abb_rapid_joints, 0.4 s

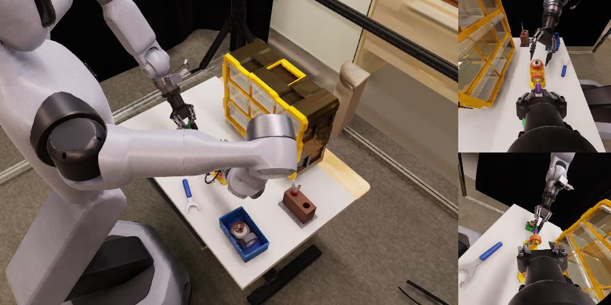R joints -151 -55 57 95 32 29 15, 408 -20 99, 22 84 -49, 86 7 51, 67. L joints 142 56 -51 -93 -71 -18 13, 408 87 65, 5 -65 -76, -100 -8 0, 21. Camera -55 -728 1128, 38 50 -78, 79 -61 0
T_ROB_R: MoveAbsJ [-151.1,-54.8,56.8,95.3,32.0,29.0,14.6], vmax, fine, tool0;
T_ROB_R: g_MoveTo 66.8;
T_ROB_L: MoveAbsJ [142.3,56.5,-51.2,-93.4,-70.8,-17.6,13.2], vmax, fine, tool0;
T_ROB_L: g_MoveTo 21.2;

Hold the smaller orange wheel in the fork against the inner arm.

T_ROB_R: MoveAbsJ [-151.4,-53.9,58.0,95.5,31.5,28.4,13.6], vmax, fine, tool0;
T_ROB_R: g_MoveTo 67.7;
T_ROB_L: MoveAbsJ [143.4,57.2,-53.2,-93.3,-71.2,-15.7,12.5], vmax, fine, tool0;
T_ROB_L: g_MoveTo 0.0;
